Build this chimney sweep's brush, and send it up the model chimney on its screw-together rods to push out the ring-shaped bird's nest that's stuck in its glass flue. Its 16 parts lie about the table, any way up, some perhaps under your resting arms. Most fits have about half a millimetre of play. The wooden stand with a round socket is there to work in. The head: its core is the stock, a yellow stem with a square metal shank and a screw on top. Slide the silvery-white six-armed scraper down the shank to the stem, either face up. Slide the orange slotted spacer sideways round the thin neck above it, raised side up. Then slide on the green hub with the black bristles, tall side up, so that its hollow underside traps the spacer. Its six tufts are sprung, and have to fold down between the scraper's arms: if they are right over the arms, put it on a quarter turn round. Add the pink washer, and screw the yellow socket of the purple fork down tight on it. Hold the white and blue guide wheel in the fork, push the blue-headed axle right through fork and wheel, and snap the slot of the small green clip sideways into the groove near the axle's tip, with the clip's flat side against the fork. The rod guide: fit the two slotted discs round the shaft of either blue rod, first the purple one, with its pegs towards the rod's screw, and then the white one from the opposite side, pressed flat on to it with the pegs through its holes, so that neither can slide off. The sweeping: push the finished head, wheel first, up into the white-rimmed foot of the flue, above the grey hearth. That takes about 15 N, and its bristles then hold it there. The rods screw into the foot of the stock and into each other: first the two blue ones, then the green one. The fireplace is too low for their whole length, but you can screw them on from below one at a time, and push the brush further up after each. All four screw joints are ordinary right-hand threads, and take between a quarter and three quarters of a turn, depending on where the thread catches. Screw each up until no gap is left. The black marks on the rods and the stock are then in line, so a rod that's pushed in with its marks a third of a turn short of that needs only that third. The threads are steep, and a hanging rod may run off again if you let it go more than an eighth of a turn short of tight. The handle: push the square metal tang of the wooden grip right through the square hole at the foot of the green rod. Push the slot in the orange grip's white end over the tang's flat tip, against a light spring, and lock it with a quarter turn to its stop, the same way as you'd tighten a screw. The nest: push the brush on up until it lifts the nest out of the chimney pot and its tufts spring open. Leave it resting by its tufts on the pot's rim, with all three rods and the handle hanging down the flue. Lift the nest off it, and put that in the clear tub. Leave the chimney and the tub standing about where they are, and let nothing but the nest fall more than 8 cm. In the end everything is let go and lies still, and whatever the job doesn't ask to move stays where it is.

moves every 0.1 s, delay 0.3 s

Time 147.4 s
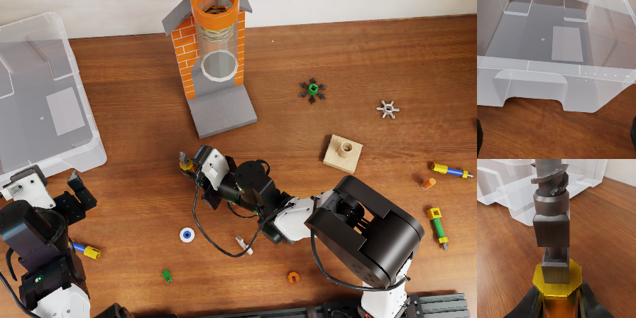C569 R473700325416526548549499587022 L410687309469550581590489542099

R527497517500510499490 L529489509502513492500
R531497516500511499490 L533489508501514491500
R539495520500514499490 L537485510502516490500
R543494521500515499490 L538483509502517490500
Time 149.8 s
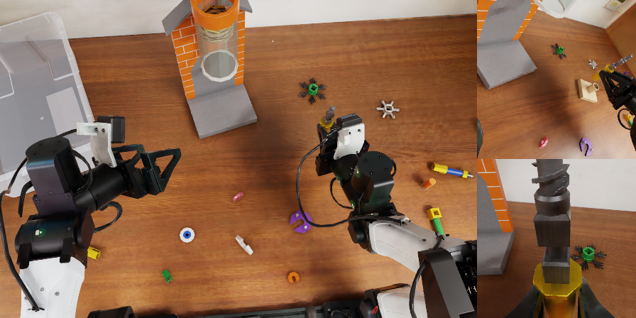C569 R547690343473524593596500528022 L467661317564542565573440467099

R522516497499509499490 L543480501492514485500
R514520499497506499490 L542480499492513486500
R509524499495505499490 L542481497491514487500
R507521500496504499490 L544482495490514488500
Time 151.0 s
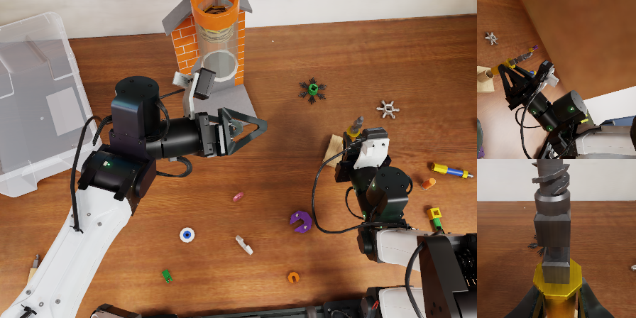C569 R561694341488523597599500513022 L508645320594522525531413461099

R505510501497503499490 L535513502488511498500
R505510501497503499490 L532521507487509500500
R505509501497503499490 L527527511489507501500
R504507500497502499490 L522528512492505501500
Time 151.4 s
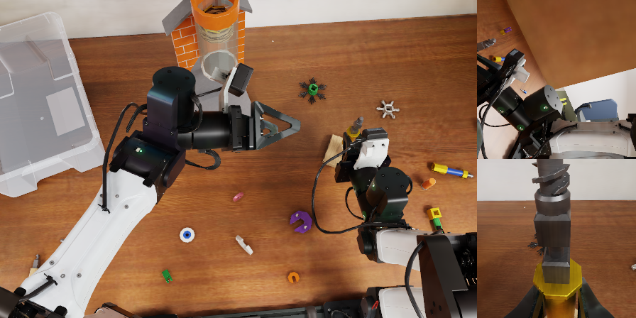C569 R561695341488523596599500513022 L521644318598518510520408466099

R503505501 L519530515493503502500
R503505501 L514522509495503501500
R503504501 L513523509496502501500
R503503501 L514526510496502502500
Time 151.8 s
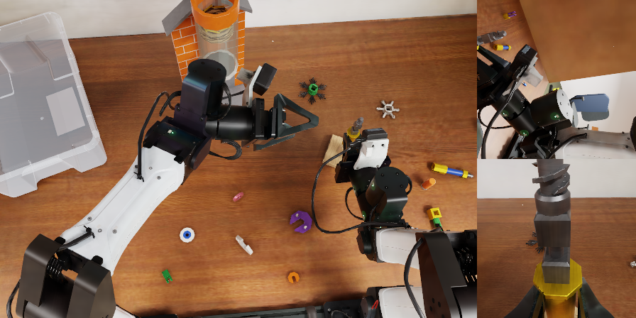C569 R561696341489525596599500512022 L529654324598521503521405477099

R502503501 L517534513495502503500
R502503501 L513529509496502502500
R502503501 L512530509496502502500
R502503501 L513530509497501502500
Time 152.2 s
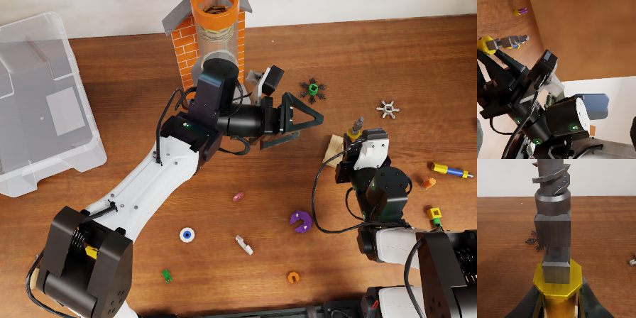C569 R561696340489525596599500512022 L533663328597523501523404482099

R502503501 L515537511496501503500
R502503501 L512531507496501503500
R502503501 L511532507496501503500
R502503501 L512532507497501503500
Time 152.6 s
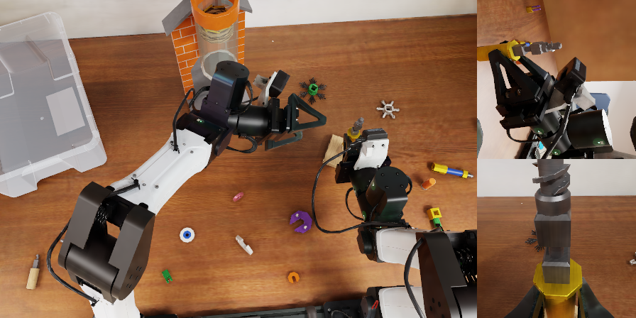C569 R561696340489525596599500512022 L536673332597526499525404486099

R502503501 L513537507497501503500
R502502501 L510531504497501503500
R502502501 L509527503498501502500
R502502501 L508522503499501502500
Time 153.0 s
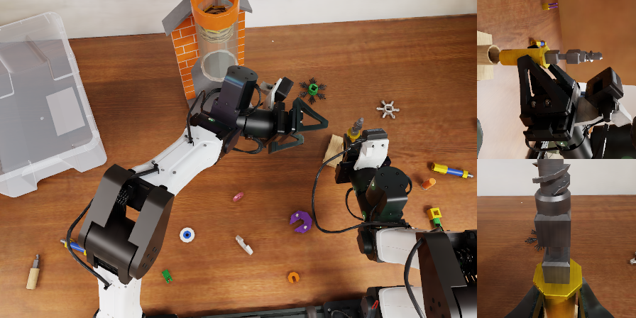C569 R561696340489525596599500512022 L539684335596529497529405491099

R502501501 L508522502
L507522500499501502500
L506518500
L506514500500501501500
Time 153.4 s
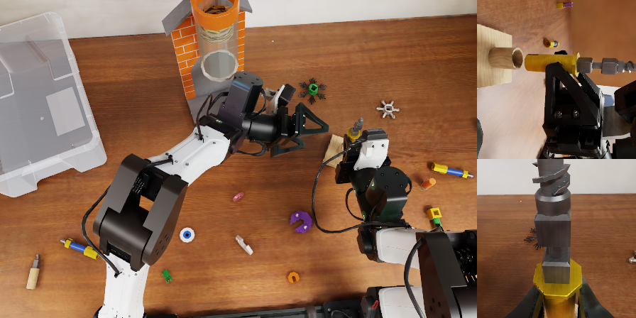C569 R562697340490526596599500511022 L541692336595531496531405495099

L506512500
L506513500500501501500
L505514499
L505514499499501501500
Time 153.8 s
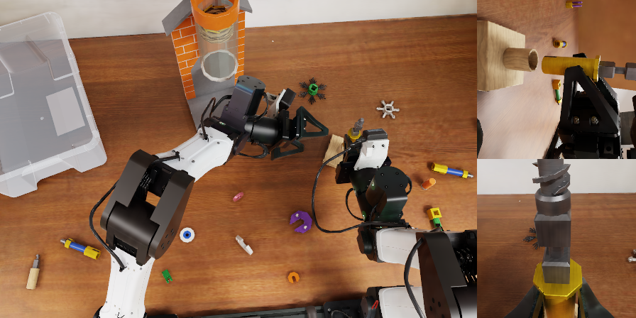C569 R562697340490526596599500511022 L542697337594533496532405497099

L505513499
L505510498
L504507498
L504505498
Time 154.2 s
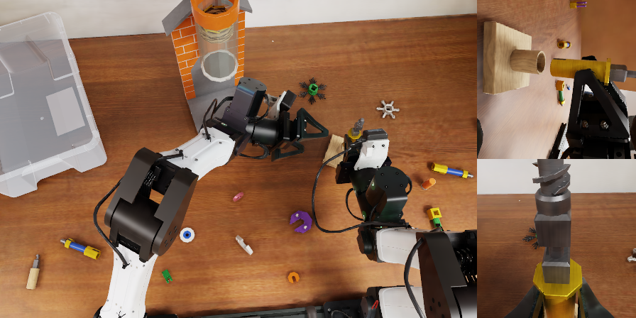C569 R562697340490526596599500510022 L542700337594533495533406497099

L504505498
L504505498
L504505498
L504505498
L503505498
L501503499
hold
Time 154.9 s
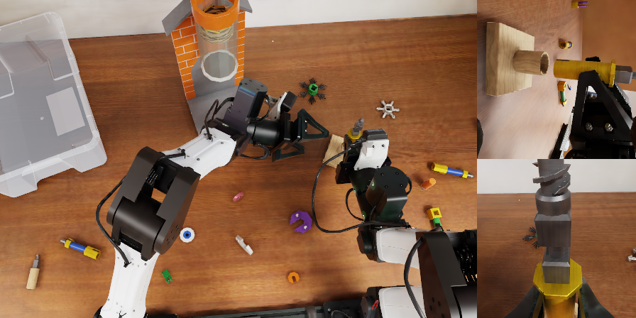C569 R562697340490527596599500510022 L543701337594533495533406497099

hold
hold
R501503500501500500490
R501506501
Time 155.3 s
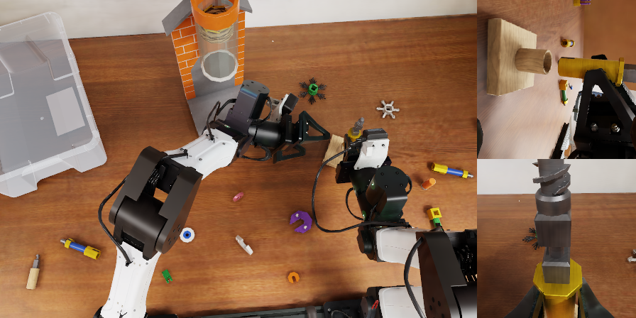C569 R562697341490526596599500510022 L543702337594534494533406498099

R501507500
R501508499501500501490
R502507498
R501509496
R499507495
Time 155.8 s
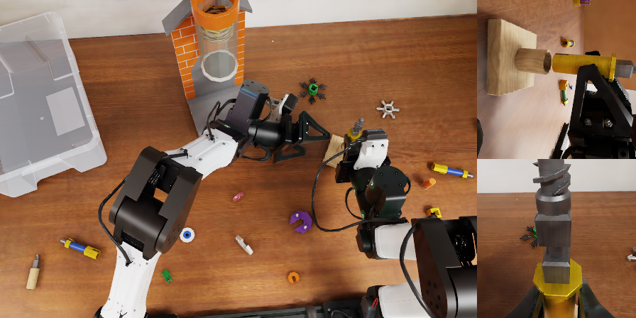C569 R563699341491525596600499510022 L543702337594534494533406498099

R498504495
R498503495
R497503495
R497502494
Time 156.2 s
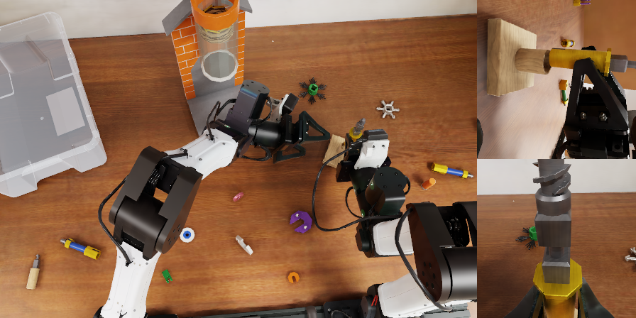C569 R564700342492524597600499509022 L543702337594534494533406497099

R497502495
R497502495
R497502495
R497502495
R497502495
R497502495
R497502495
R498503495
R498502496
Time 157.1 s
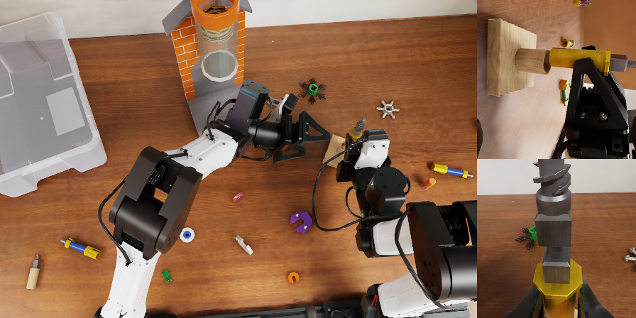C569 R564700342492524597600499508022 L543702337594534494533406497099

R498502496
R498502497
R498501497
R498502497
R498501497
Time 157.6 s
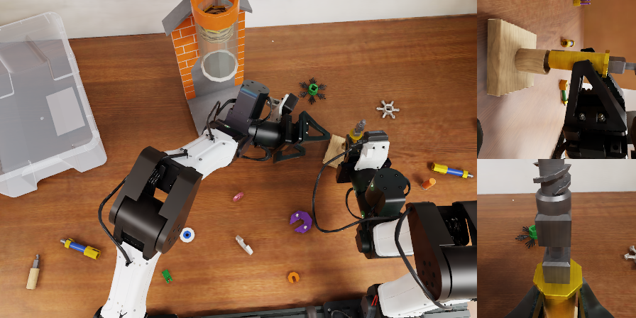C569 R564700342492524597600499508022 L543702337594534494533406497099

R498502497
R498501497
R498502497
R498502497
R498502497
R497502496
R495502495
R495502495
R496501496
R497500497
R496500497
R496500497
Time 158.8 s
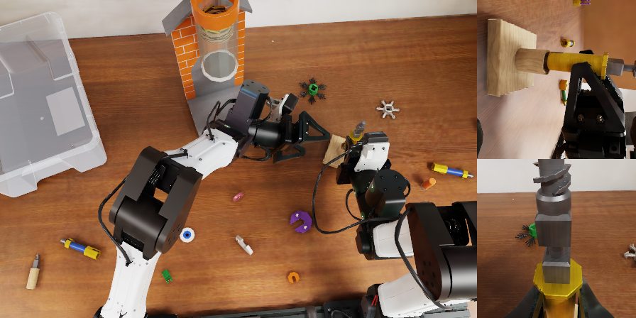C569 R564701341492525597600499508022 L543702337594534494533406497099

R497500497
R496500497
R496500497
R496500497
R496500497
R496500497
R496499498
R497498499
R498498499
R499498499
R499498499
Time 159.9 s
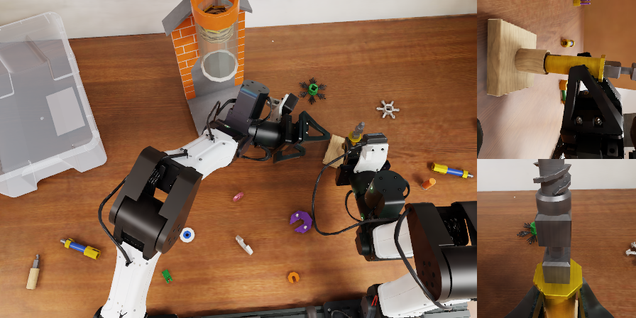C569 R563701340492525596600499509022 L543702337594534494533406497099

R499498499
R499498499
R499498499
R499498500
R499498500
R499498500
R499498500
R499498501
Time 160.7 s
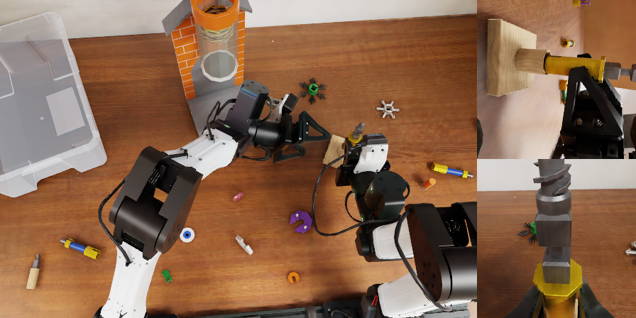C569 R563701340491525596600500509022 L543702337594534494533406497099

hold
R500499502
R500498504
R500498503
R500498503
R500498504
R500498503
R500498504
R500498503
R500498503
R500498504
R500498503
R500498503
R500498503
R500498503
R500498503
R501498505
R501498506
R501498506
R501498505
R501499505
R501499505
R501499505
R501499505
R501499505
R501500503
R501502501
R500503500
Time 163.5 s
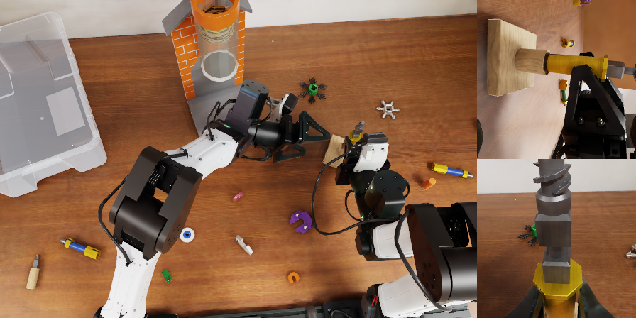C569 R563700341491524597600500509022 L543702337594534494533406497099

R500503500
R500503500
R500503500
R500502500
R500502500
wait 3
R500502499
R500502498
R500502498
R500502498
R500502498
R500502498
R500502498
R500502498
R500502498
R500502498
R500501498
R500501499
hold
hold
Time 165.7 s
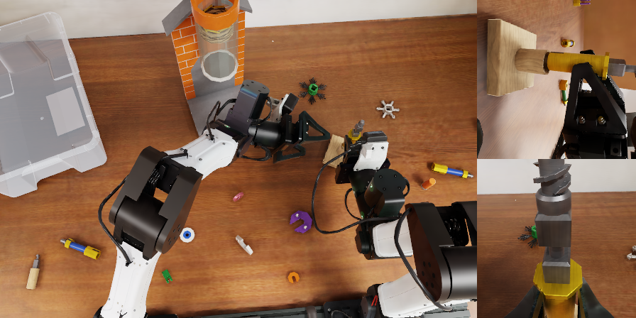C569 R563700341491524597600500509022 L543702337594534494533406497099

hold
R500502498
R501504498
R501505497
R501506496
R501505496
R501505496
R501505495
R501504496
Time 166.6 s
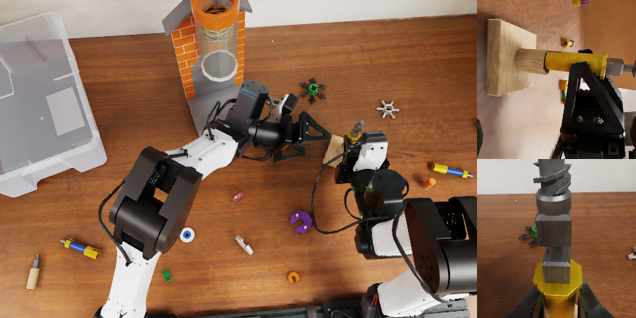C569 R563701342491524597600500510022 L543702337594534494533406497099

R501504495
R501504495
R501504495
R501504495
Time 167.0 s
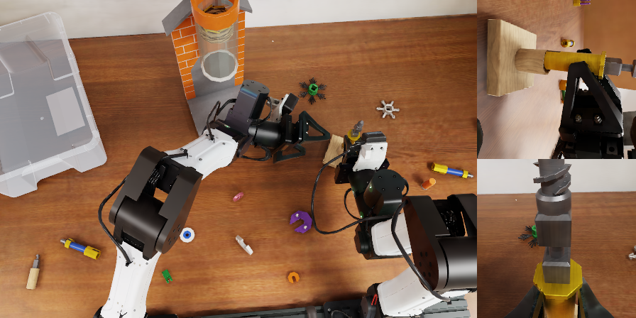C569 R563701342491524597600500510022 L543702337594534494533406497099

R501504495
R501504495
R501503496
R501503498
R501502499
R501502499
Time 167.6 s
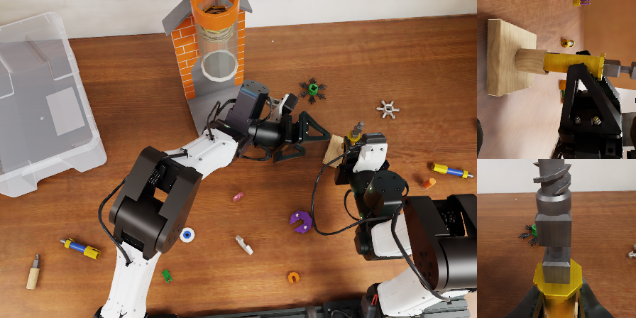C569 R563701341491524597600500510022 L543702337594534494533406497099

R501501499
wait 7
R501502499
R501503499
R501505499
R501506499
R501506499
R501504499
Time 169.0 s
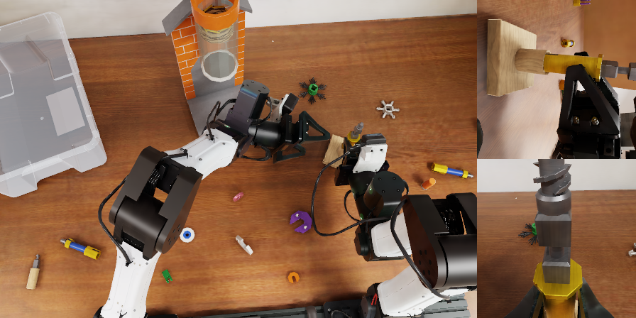C569 R563702341491524597600500510022 L543702337594534494533406497099

R501503499
R501503499
R501503499
R501503499
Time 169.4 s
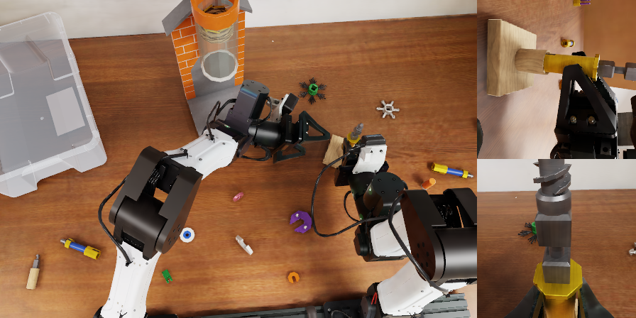C569 R563703341491524597600500510022 L543702337594534494533406497099

R501503499
R501503499
R501503499
R501503499
R501502499
R501502499
R501502499
R501502499
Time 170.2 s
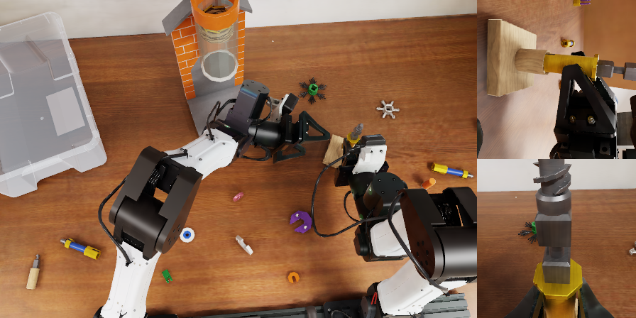C569 R563703341491524597600500510022 L543702337594534494533406497099

R501504499
R501505499
R501507499
R501507499
R501507499
R501507500
R501505500
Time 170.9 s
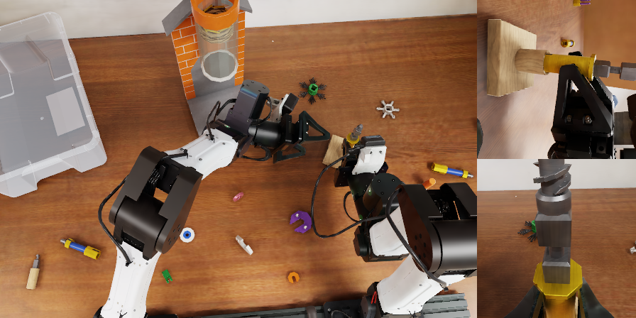C569 R563704341491524597600500510022 L543702337594534494533406497099

R501504500
R501502500
R501502500
R501502500
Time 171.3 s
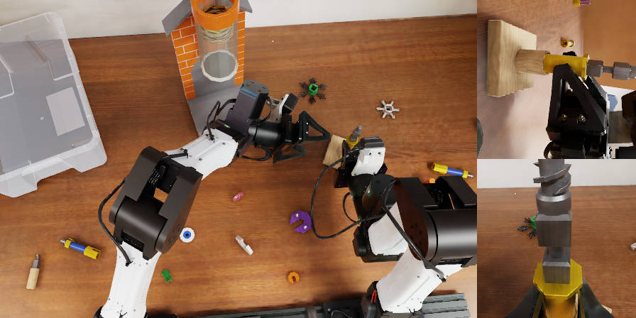C569 R563705341490524597600500510022 L543702337594534494533406497099

R501502500
R501502500
R501502500
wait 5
R500501500
R500500500
R500500500500500500532
R500500500500500500532
R499499500500500500518
R499497500
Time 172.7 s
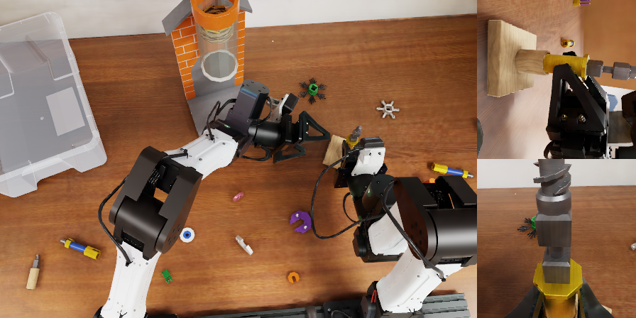C569 R563705341490524597600500510028 L543702337594534494533406497099

R499496501
R499495501
R499495501
R499494501
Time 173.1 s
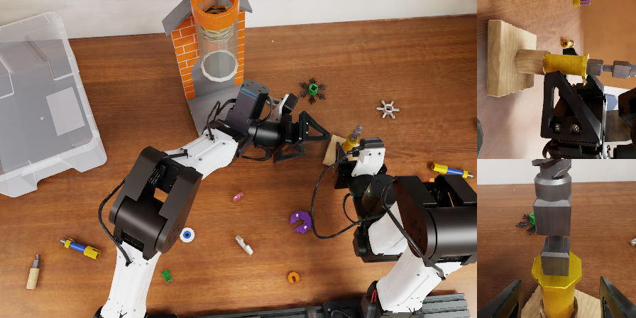C569 R563707340491526596600500510052 L543702337594534494533406497099

R499494501
R499494501
R499494501
R499494501
R499494501
R499494501
R499494501
R499494501
R499494501
R499494501
R499494501
R499494501
R501492491501501500500
R504490480501502501500
R514493484498508505500
R523500494495514509500
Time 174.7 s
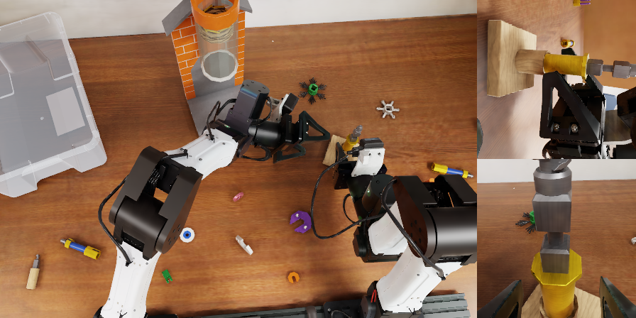C569 R563707340491527596600500510052 L543702337594534494533406497099

R529502503495519512500
R531500507496522513500
R532496511497524513488
R534491514500525512488
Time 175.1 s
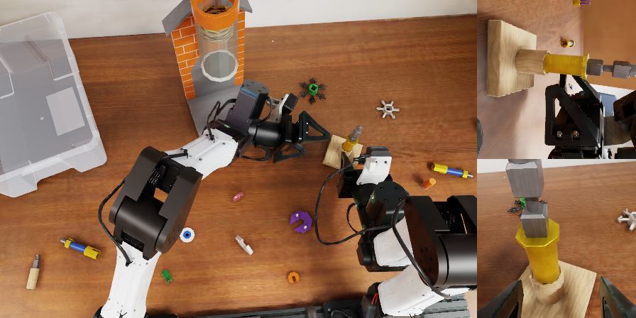C569 R567709334496534594600505502052 L543702337594534494533406497099

R535487513501526511494
R536488510501526511500
R536485508502527510500
R536483508503527510500
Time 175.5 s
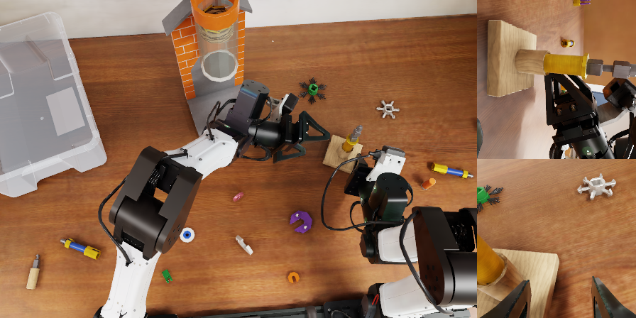C569 R576714334512546588597514479041 L543702337594534494533406497099

R535480515503526509500
R535477523503525509500
R532473536504522508500
R530472543504518507500
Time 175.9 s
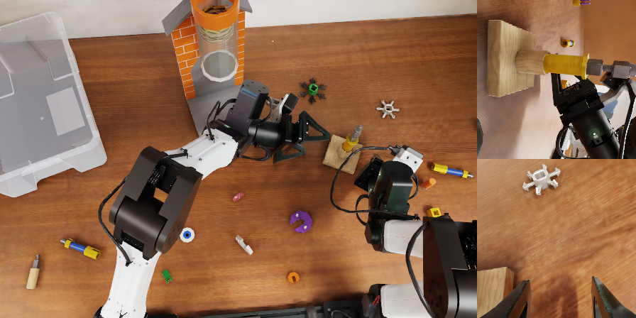C569 R586716333529556578586520454041 L543702337594534494533406497099

R521479534504512505500
R521484531502511505500
R522486532499512505500
R527481539499513506500
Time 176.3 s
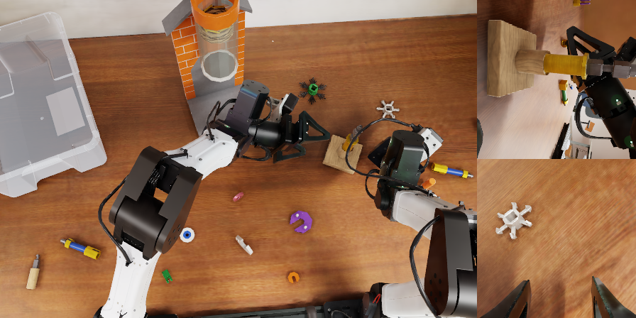C569 R595711343539561569574525437041 L543702337594534494533406497099

R529476540500514505500
R530476537501514505500
R530478534500514505500
R531479530500514506500
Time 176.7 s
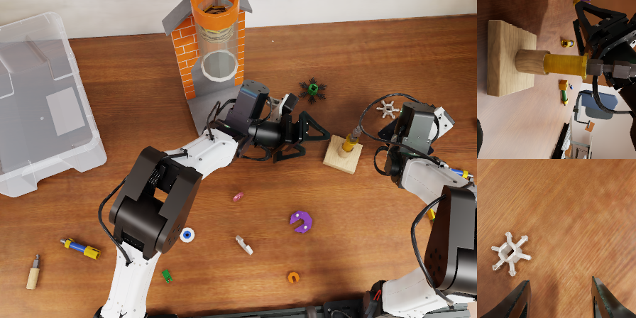C569 R602708353542569559563524427041 L543702337594534494533406497099

R531478529500515505500
R531477526500515505500
R530477524500515505500
R531478520500515504500
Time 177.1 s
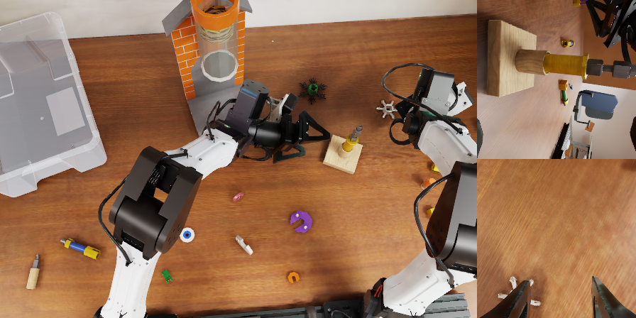C569 R610705360543575550553523418041 L543702337594534494533406497099

R531478517501515504500
R531479513500515503500
R530479511500515503500
R529480508499515503500
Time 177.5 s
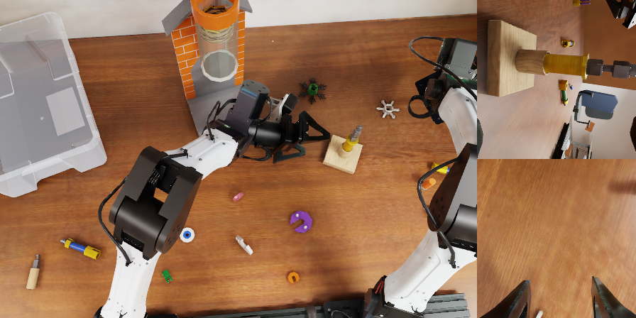C569 R620699365544582537537521410041 L543702337594534494533406497099

R529481505499516503500
R528482501500516503500
R528482499500516502500
R517488500499515504500
